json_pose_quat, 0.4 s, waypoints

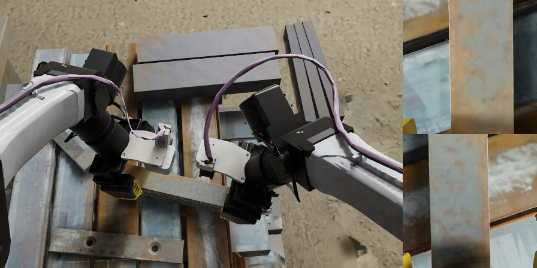R 333 -41 60, 12 41 -90, 97 -23 2, 70. L 367 118 53, -9 -40 -91, -97 22 0, 69. Camera 48 9 735, 50 1 -86, 1 -100 0
{"right": {"position": [0.333, -0.041, 0.060], "rotation": [0.128, -0.764, -0.606, -0.179], "gripper": 0.070}, "left": {"position": [0.367, 0.118, 0.053], "rotation": [0.166, 0.609, -0.764, 0.131], "gripper": 0.069}}

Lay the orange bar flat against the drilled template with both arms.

{"right": {"position": [0.327, -0.042, 0.044], "rotation": [0.131, -0.768, -0.606, -0.160]}, "left": {"position": [0.363, 0.117, 0.043], "rotation": [0.171, 0.611, -0.763, 0.125], "gripper": 0.070}}
